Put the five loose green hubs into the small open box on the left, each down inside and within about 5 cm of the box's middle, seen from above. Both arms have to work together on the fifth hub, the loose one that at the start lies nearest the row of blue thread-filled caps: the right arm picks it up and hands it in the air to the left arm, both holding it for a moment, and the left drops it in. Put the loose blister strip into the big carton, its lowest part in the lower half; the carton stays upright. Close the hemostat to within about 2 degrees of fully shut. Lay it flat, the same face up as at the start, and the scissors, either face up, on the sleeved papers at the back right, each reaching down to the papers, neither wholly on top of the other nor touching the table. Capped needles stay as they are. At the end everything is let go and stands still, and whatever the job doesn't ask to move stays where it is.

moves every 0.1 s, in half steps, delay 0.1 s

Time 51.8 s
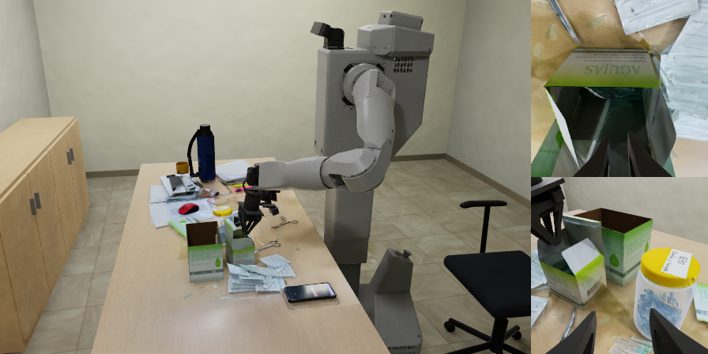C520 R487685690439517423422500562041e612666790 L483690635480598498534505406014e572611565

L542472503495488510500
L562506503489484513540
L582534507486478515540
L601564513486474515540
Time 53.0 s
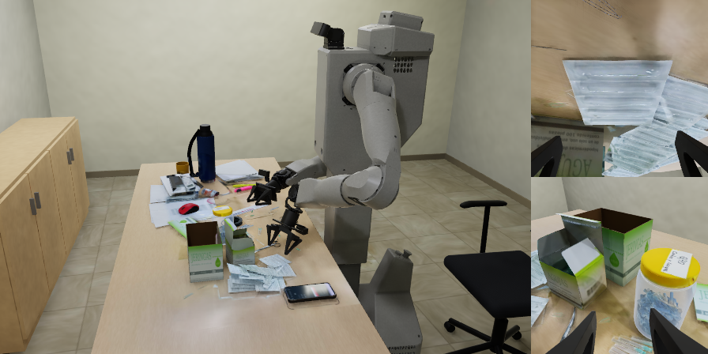C520 R487685690439517423422500562041e612666790 L512712639463587468565499424088e586624571

L496506498
hold
hold
hold
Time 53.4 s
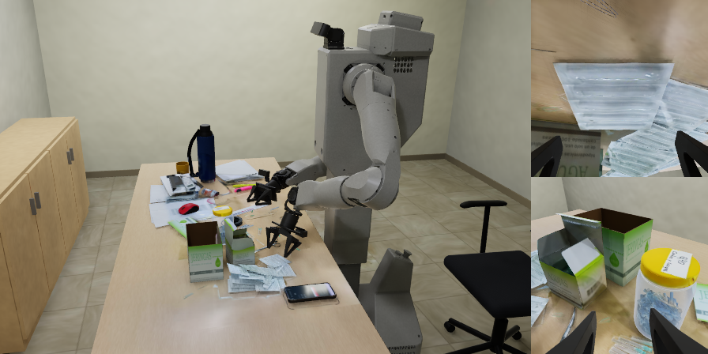C520 R487685690439517423422500562041e612666790 L511713638463587467565499424088e586625571

L500508502498500500500
L502516504
L501518508496500500500
L504516504
L502514504
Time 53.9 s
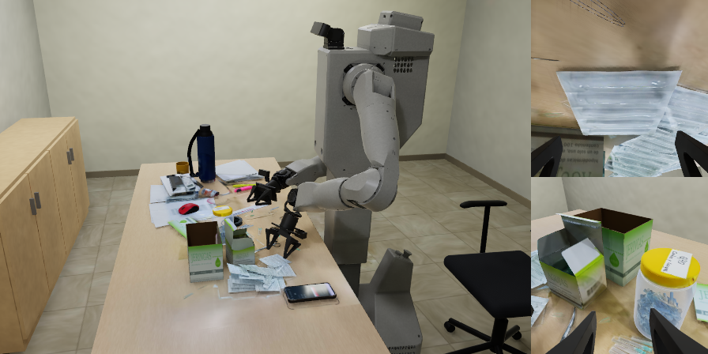C520 R487685690439517423422500562041e612666790 L511715639463586466565498424088e585627573

L502514500
L502516500498500498500
L504514500
L504510502
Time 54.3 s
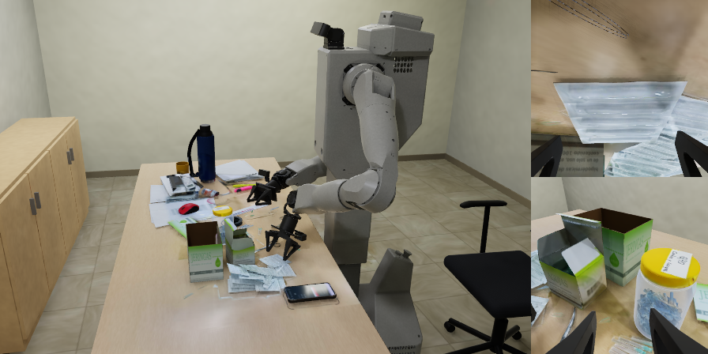C520 R487685690439517423422500562041e612666790 L510718639463586465565497424088e585628574

L504504500
L502502498
L504502500
hold
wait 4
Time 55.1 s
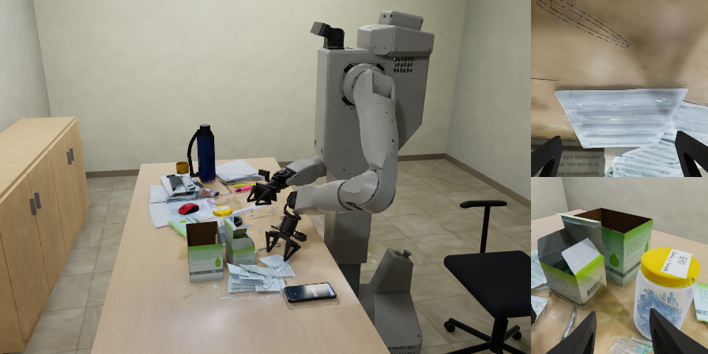C520 R487685690439517423422500562041e612666790 L511718639463586465565497424088e585629574

hold
L502504496
L505506492
L505510494
L502514496
L500514498
L500514498
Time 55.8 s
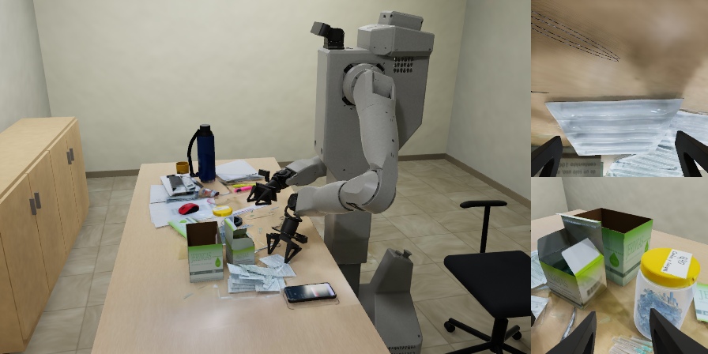C520 R487685690439517423422500562041e612666790 L512721638464586465565496424088e585629574

L498508502500500500495
L498504500500500500495
L498500500500500502492
L498500498500500502492
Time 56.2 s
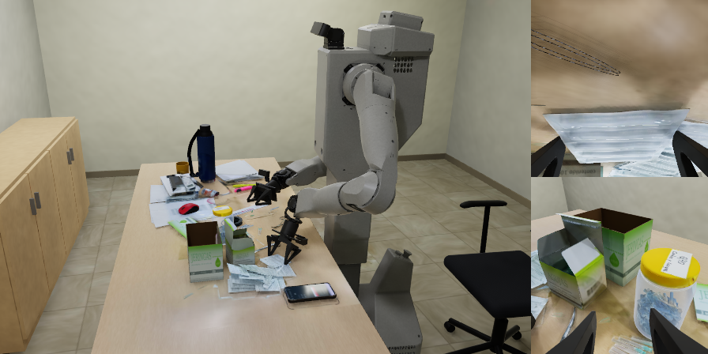C520 R487685690439517423422500562041e612666790 L512722639464586465565496424083e585630575

L500500498500500500492
L500500498500500500492
L500500500500500500492
L500500500500500500492
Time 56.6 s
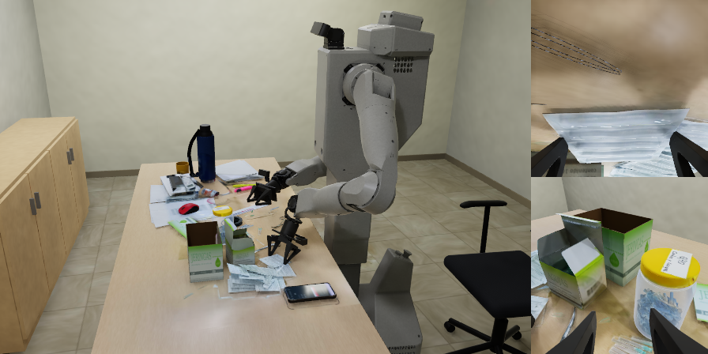C520 R487685690439517423422500562041e612666790 L511722639463586465565497424079e585630575

L500500500500500500495
L500500500500500500506
hold
hold
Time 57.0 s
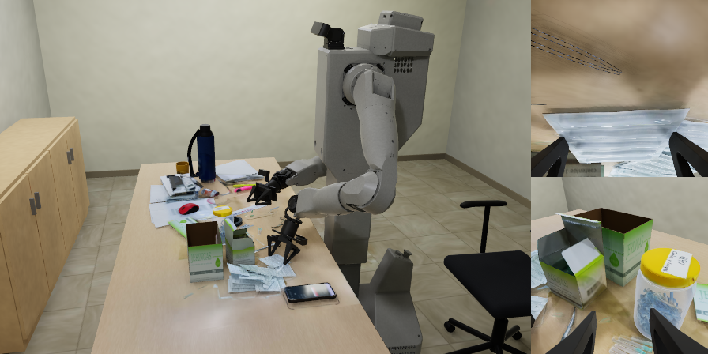C520 R487685690439517423422500562041e612666790 L512722639463586465565497424079e585629574

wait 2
L504480502
L509462507
L509430511510492503500
L507412511520486504500
L496408502529478507500
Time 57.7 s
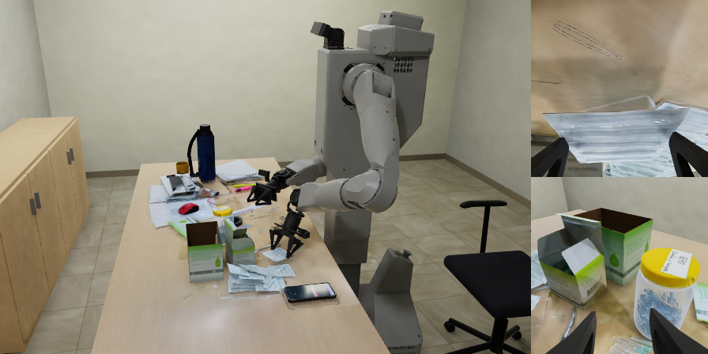C520 R487685690439517423422500562041e612666790 L514714642464588468567500426079e586626572

L491418493537472510500
L489428489541466511500
L494438485543466509500
L492440485543466509500
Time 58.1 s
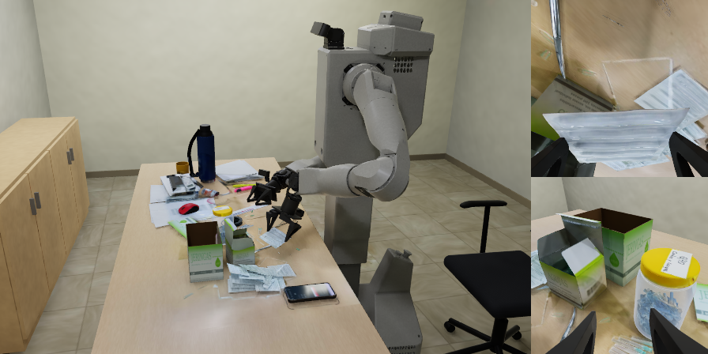C520 R487685690439517423422500562041e612666790 L511697642462592487580525445079e591614565

L492440485544466507500
L488442485544464507500
L486444484542464505500
L482448484542462503500
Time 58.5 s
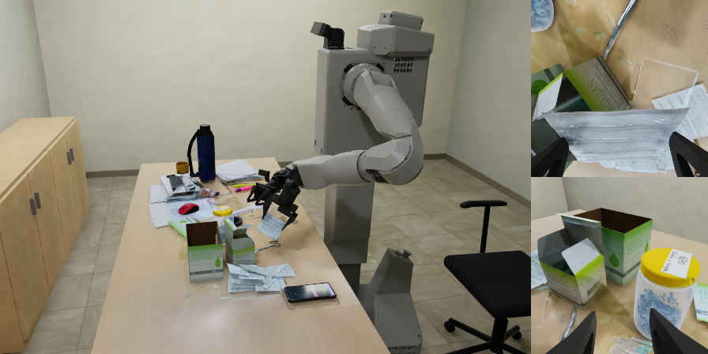C520 R487685690439517423422500562041e612666790 L506685641457590508587544478079e596601559

L475450485542462501500
L469452485542460499500
L463454486543460497500
L457458485541458494500
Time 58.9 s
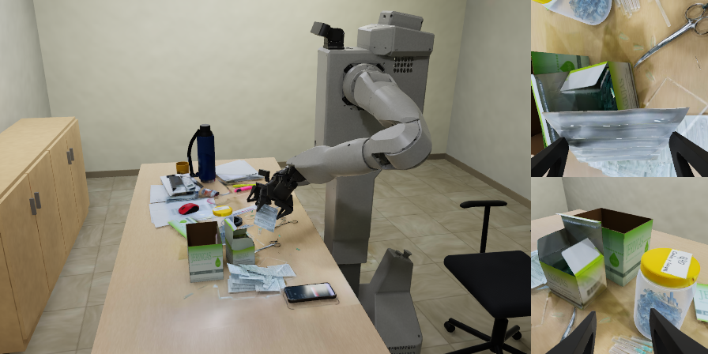C520 R487685690439517423422500562041e612666790 L501674640452585523588545517079e599590556

L451462485539458492500
L449466486539460490500
L445468488539460490500
L441470488540458488500e499528506
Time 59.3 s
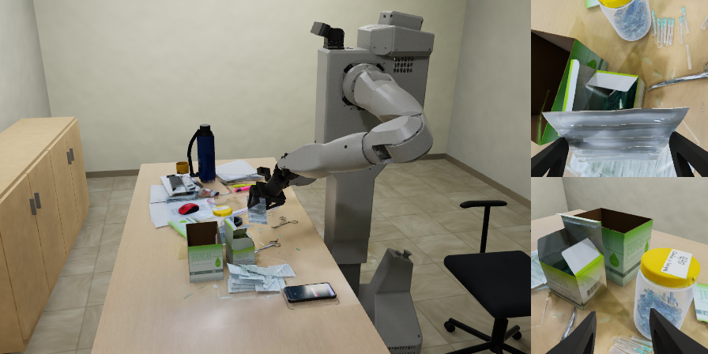C520 R487685690439517423422500562041e612666790 L491667637450580533578525558079e598587555

L441470491540460488500e499540508
L441476491542454484500
L448492494542454480500
L438494493536456484500
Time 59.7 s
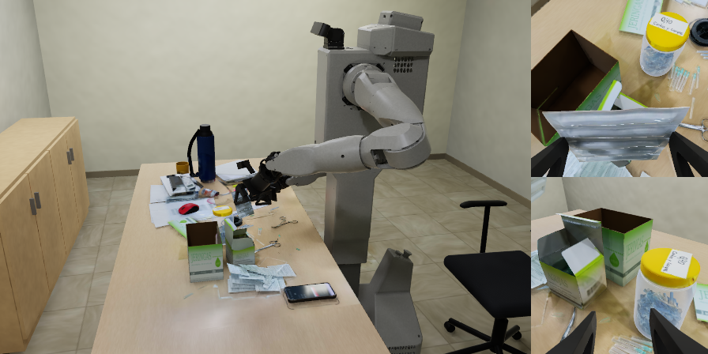C520 R487685690439517423422500562041e612666790 L479661635446575538557499582079e597596558

L422486492534454486500
L413502490528452483500
L400506495524452483500
L392524494512452479500e416618567
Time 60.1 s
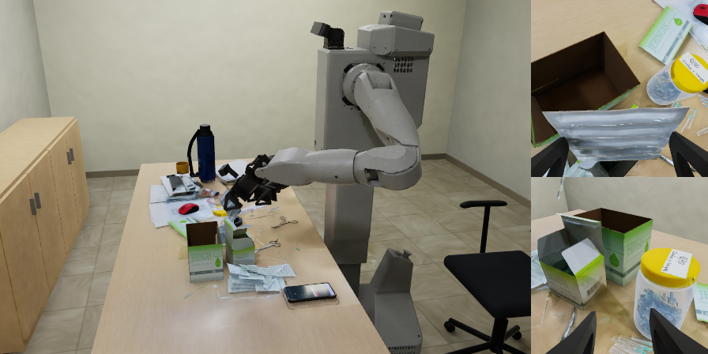C520 R487685690439517423422500562041e612666790 L466662632443575534529480594079e592612564

L382536493507450475500e393608573
L386538496501456476500e386586568
L392536498498462478500e384568564
L411526502498472484500e400542547
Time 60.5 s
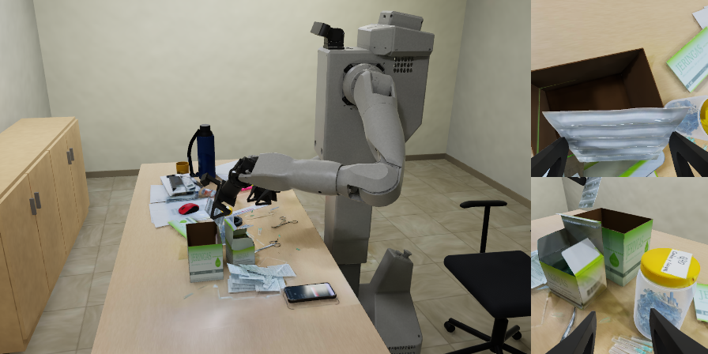C520 R487685690439517423422500562041e612666790 L454668629445581523506477597079e582624571

L427516502497480488500e418518531
L453500503499490494500e448504516
L474484501
L489484495
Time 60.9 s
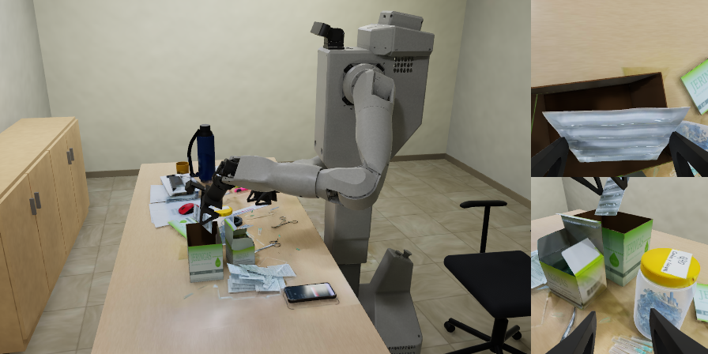C520 R487685690439517423422500562041e612666790 L443673630450585517494478597079e570629577

L498496496
hold
hold
hold
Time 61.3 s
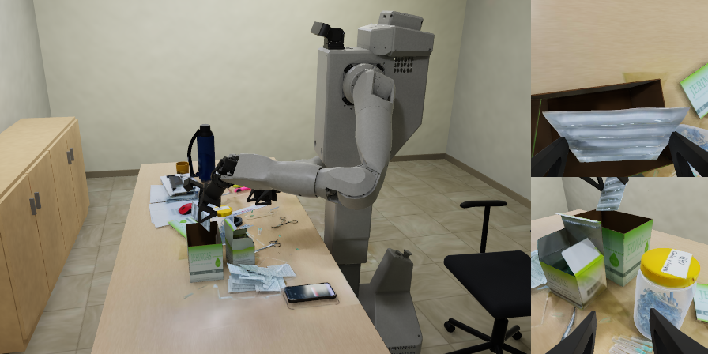C520 R487685690439517423422500562041e612666790 L443671629450585516494478597079e569628577

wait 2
L500518500498498498500
L498536502499496494500
L500560504497496488500e475496503
L499574508496496483500e467494506
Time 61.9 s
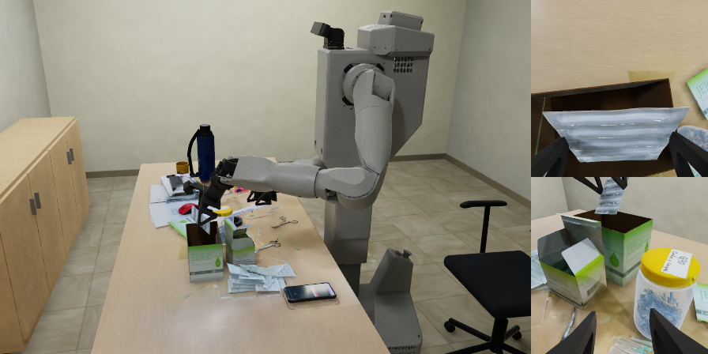C520 R487685690439517423422500562041e612666790 L444679629454587514491480598079e568629578

L492552501495496487500
L477536489494494495500
L486550500497496494500e471500511
L495554506499498492500e473492505
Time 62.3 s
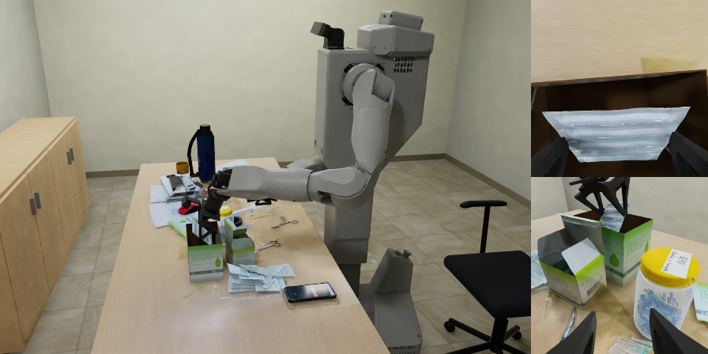C520 R487685690439517423422500562041e612666790 L443689628459591509487484598079e564629579

L495542506501500492500
L482522496498498498500
L486522498498498498500
L495526506e478488500
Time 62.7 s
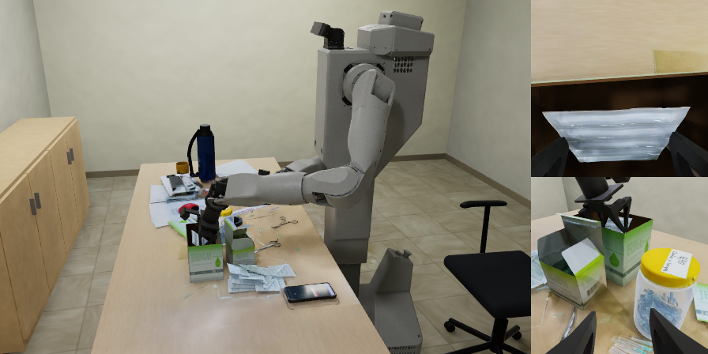C520 R487685690439517423422500562041e612666790 L442698628464593508485486598079e560629581

L499520508e479478494
L490504501500500498500
L481492488
L489506495
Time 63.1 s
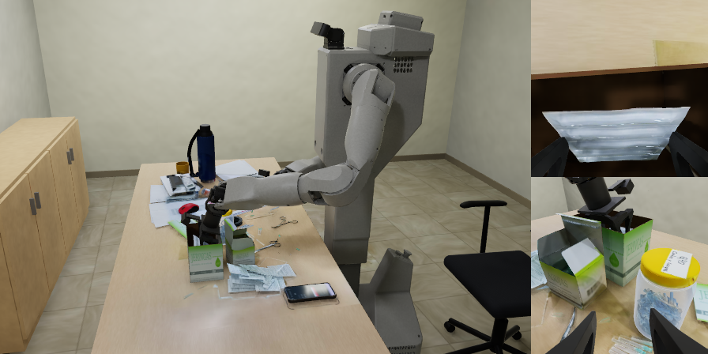C520 R487685690439517423422500562041e612666790 L442702629466594508485486598079e557628581

L496514502498498498500e484488498
L498516504e480484498
L496508504
L482490496500498502514
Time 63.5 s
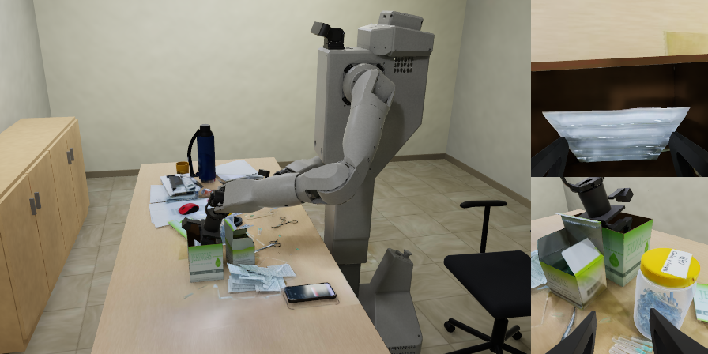C520 R487685690439517423422500562041e612666790 L444707630469595508485487598079e556627581

L488492497500498502511
L494498499502500500508
hold
hold
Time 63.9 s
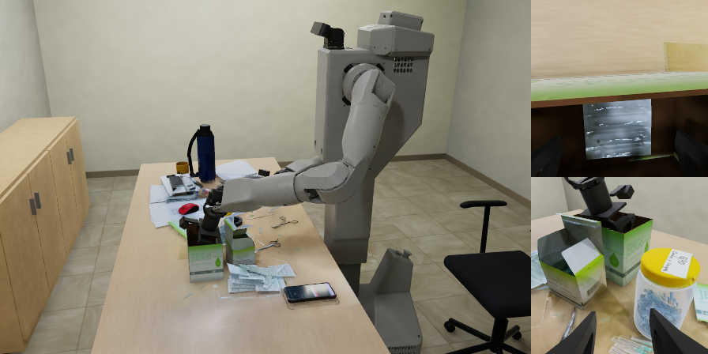C520 R487685690439517423422500562041e612666790 L443706629468594507484487598088e555626581

L498496502
L498496502
hold
hold
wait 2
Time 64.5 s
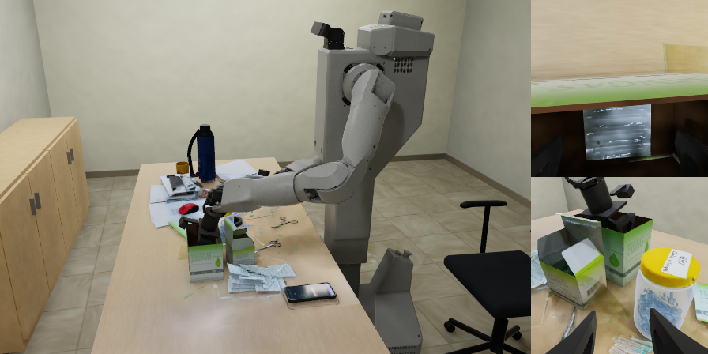C520 R487685690439517423422500562041e612666790 L442706629468594507484487598088e555626581

hold
L500484498500500504500
L502468498
L504438498503502508500
L505418492503502512500
L503406488502502516500
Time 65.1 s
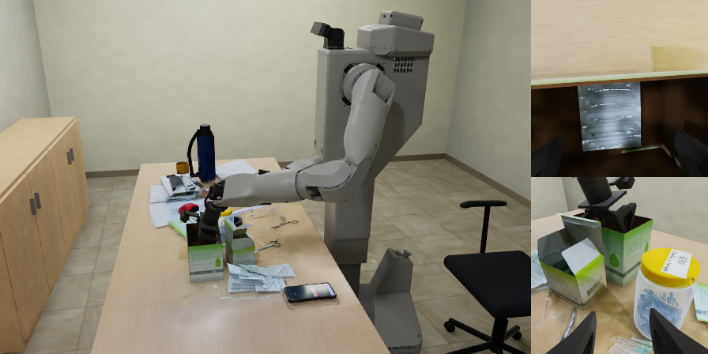C520 R487685690439517423422500562041e612666790 L443698630464593509486485598088e557623578

L505406490504502517500e525448458
L507430495505502513500e520456466
L503446494503502510500
L501474494
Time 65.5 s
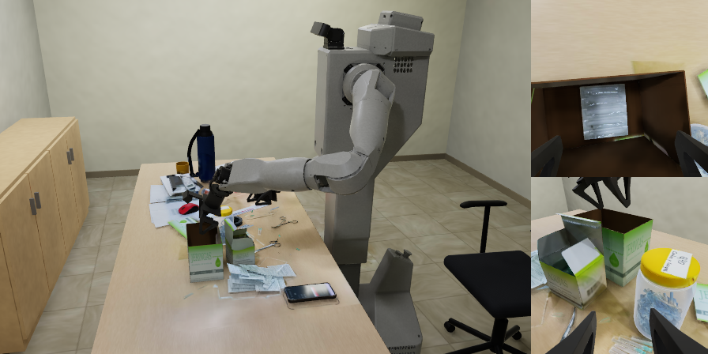C520 R487685690439517423422500562041e612666790 L443681629455588513489480597088e561615571

L502494498
hold
L502504502
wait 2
R511508511505500494500
R522516520511500491500
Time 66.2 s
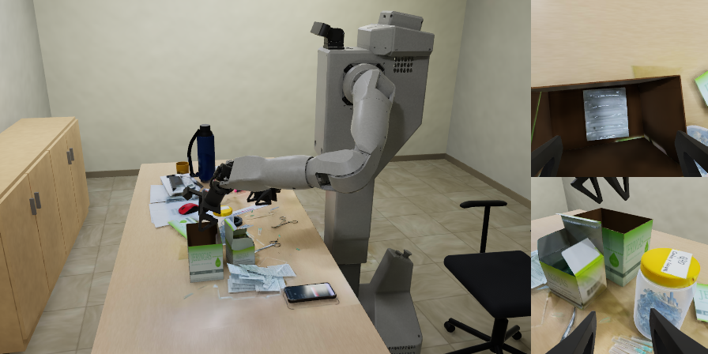C520 R487685690439518423422501562041e613665791 L443679628454588513489480597088e562614570

R546528539520500484500
R558540557526500481500
R575548571533498475500
R584554578537498472500
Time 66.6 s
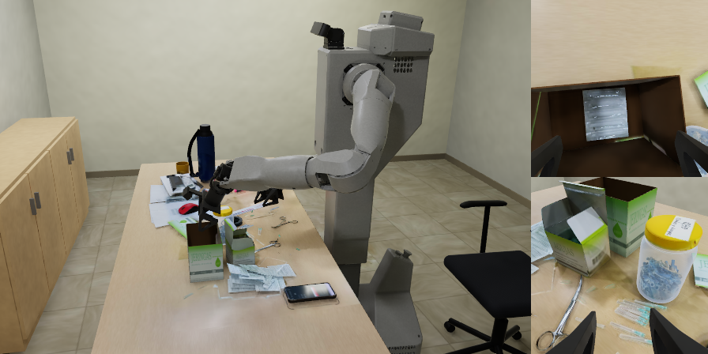C520 R496690698442535426422501562041e618662797 L443679629454588513489480597088e562614570

R586552580537498472500
R584550578535498472500
R573550566533498473500
R562550559531498477500
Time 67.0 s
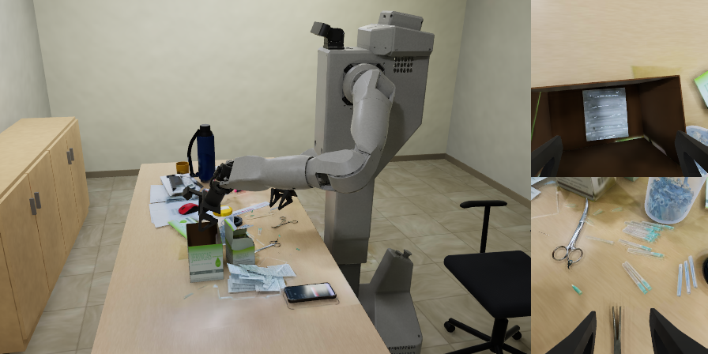C520 R514702714454566440421501562041e625654809 L443679629454588513489480597088e562614570

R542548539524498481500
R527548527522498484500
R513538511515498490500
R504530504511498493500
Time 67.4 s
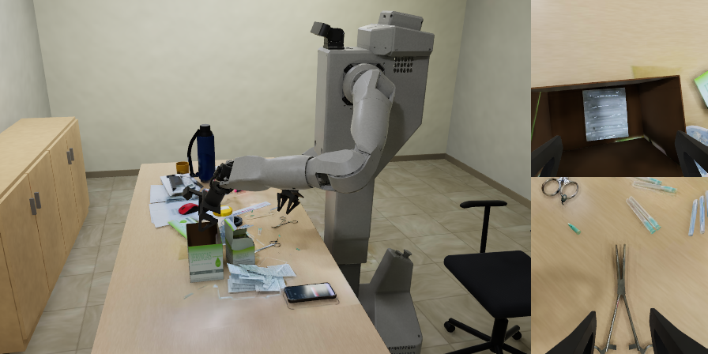C520 R520711720462578450421501561041e626652813 L443679629454588513489480597088e562614570

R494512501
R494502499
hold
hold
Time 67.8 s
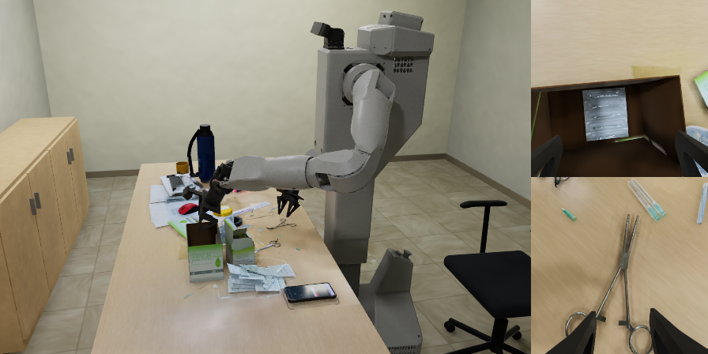C520 R520713721464581453421500561041e624653812 L443679629454588513489480597088e562614570

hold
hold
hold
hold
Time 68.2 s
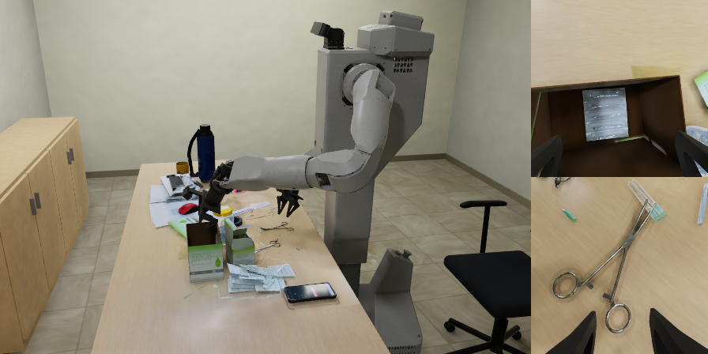C520 R520713721464581453421500561041e623653813 L443679629454588513489480597088e562614570

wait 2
R500500498502492502500
R498502498506484505500
R494500497509470507500
R488500499513462511500
R484498500516454516500
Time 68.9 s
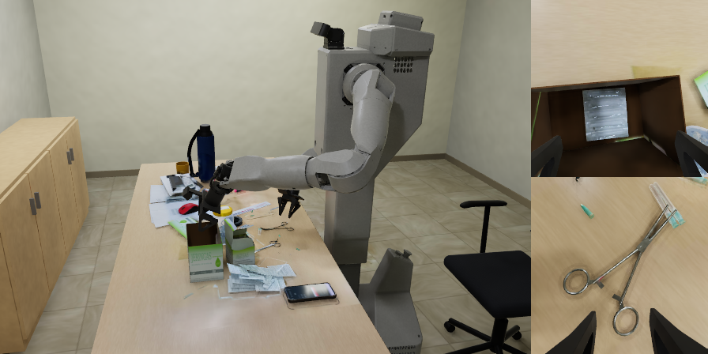C520 R522714718471582450411495544041e614653820 L443679629454588513489480597088e562614570

R479498504520448518500
R482498502520446516500
R476498501520444518500
R478498500522440519500
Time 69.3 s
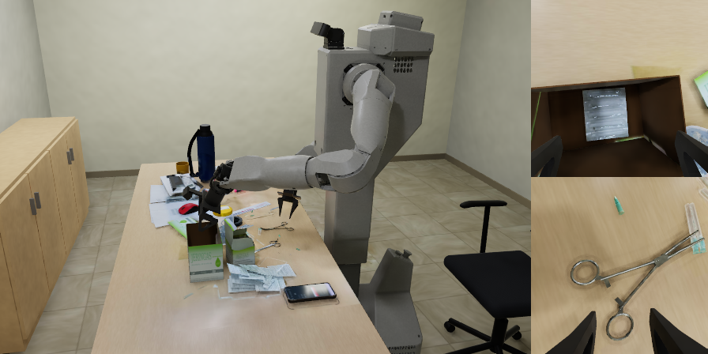C520 R521714716480585451402484512041e595651830 L443679629454588513489480597088e562614570

R480498500522436520500e393488524
R478496500524432521500e393488519
R476496499524434521500e396488511
R476496497522434520500e399488505
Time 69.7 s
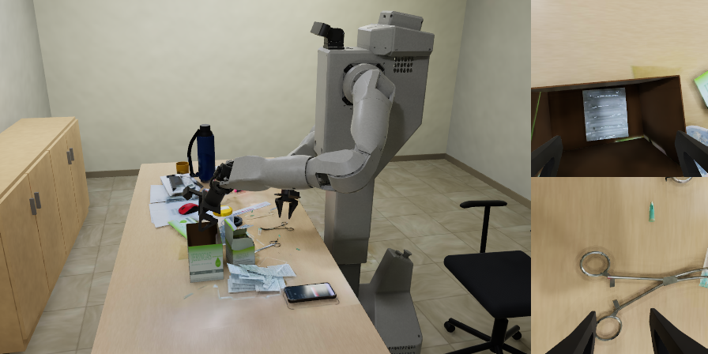C520 R521714715488589455406476477041e580650833 L443679629454588513489480597088e562614570

R478496498522434520500e403488500
R476496497522434520500e410488494
R476496495522434520500e417492489
R477494493520438520500e423494484
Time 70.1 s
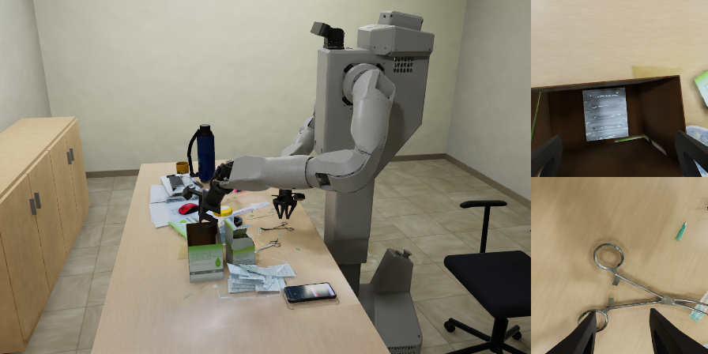C520 R520715715496594466431472434041e563648833 L443679629454588513489480597088e562614570

R477492489518442518500
R481492488516446516500
R484494484516446516500
R486494484516446516500
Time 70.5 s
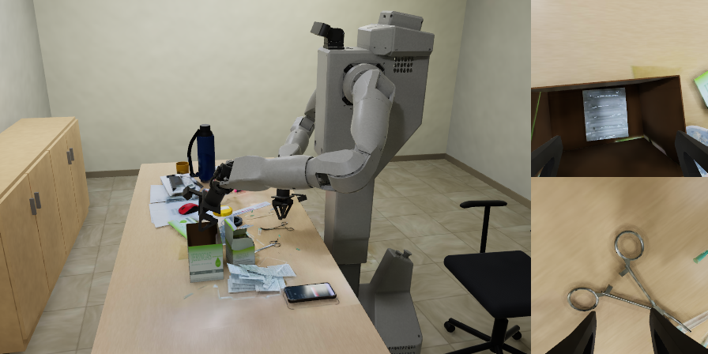C520 R519715715496597478466478408041e551646830 L443679629454588513489480597088e562614570

R488494483514446516500
R486494482515448514500
R488496485517448514500
R488494483515454514500
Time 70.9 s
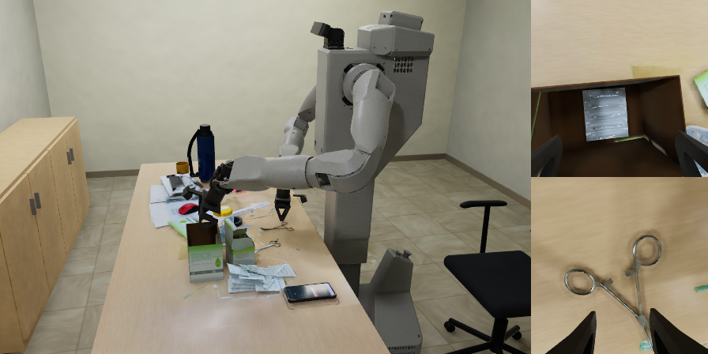C520 R518715713494599487500487401041e543646826 L443679629454588513489480597088e562614570

R488494483511458511500
R490496485509466509500
R491496489509472507500
R495496489506480505500
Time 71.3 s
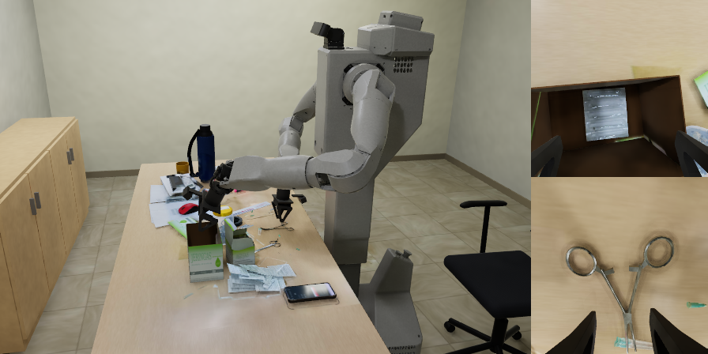C520 R516715711490599493528497404041e537646822 L443679629454588513489480597088e562614570

R497496490504484504500e497506490
R499500494502492502500e503506494
R503502494
R505502494
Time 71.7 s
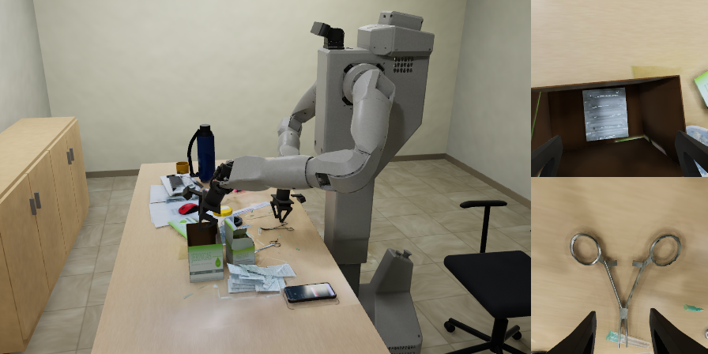C520 R515714711487599495537501407041e535646820 L443679629454588513489480597088e562614570

R505500494
R504500496
R502500496
hold
hold
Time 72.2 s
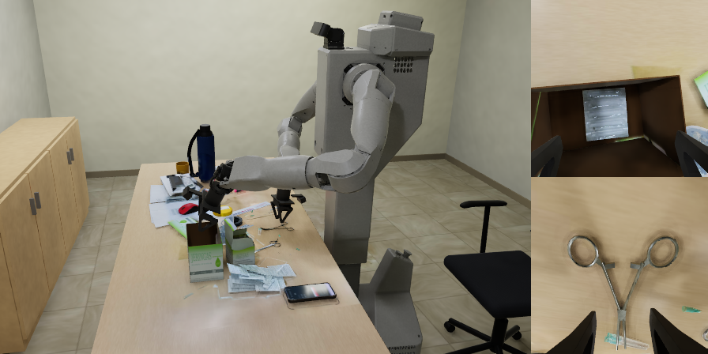C520 R516714710488599495537500407041e535646820 L443679629454588513489480597088e562614570

hold
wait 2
R500514502498502500500
R500526502
R502524504
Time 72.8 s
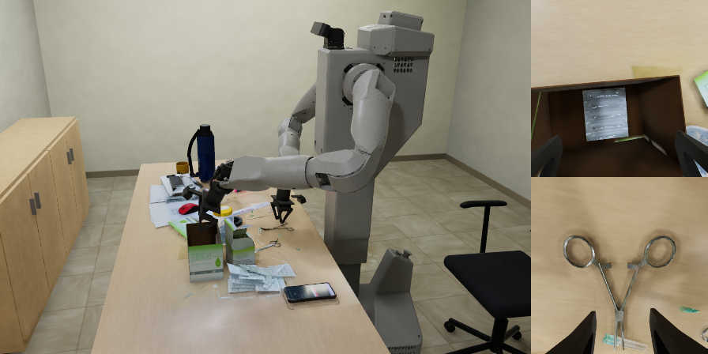C520 R516716710488599494537499407041e536646820 L443679629454588513489480597088e562614570

R502520502
R500518498498500500500
R502518498
R504518502
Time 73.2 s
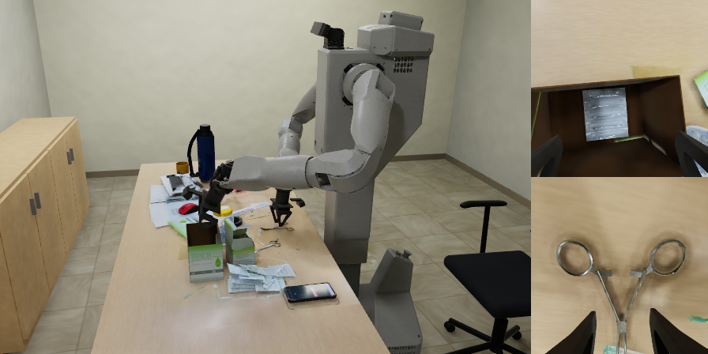C520 R515720710488599493536498407041e537647820 L443679629454588513489480597088e562614570

R504518502
R502514500
R502512500500500500487
R502512498500500500487
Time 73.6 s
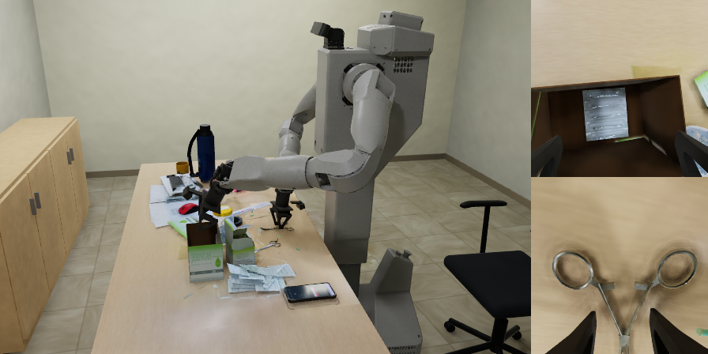C520 R515722710488599494536498407036e537647819 L443679629454588513489480597088e562614570

R502508498500500500493
R502504498
R504502498
R504502500
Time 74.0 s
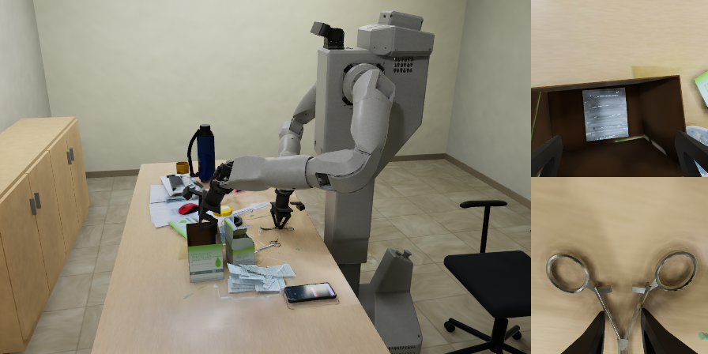C520 R515723710488599494536499407028e537647819 L443679629454588513489480597088e562614570

R502502500
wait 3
R502504500
R502506500
R502506500
R502504500
R502504500
R502504500
R502504500
R502504500
R502506500
R502506500
R502504500
R502504500
R502504500
R502504500
R502506500
R502502500
hold
R502502500500500500495
R502502500500500500495
R502502498498500500492
R502502498498500498492
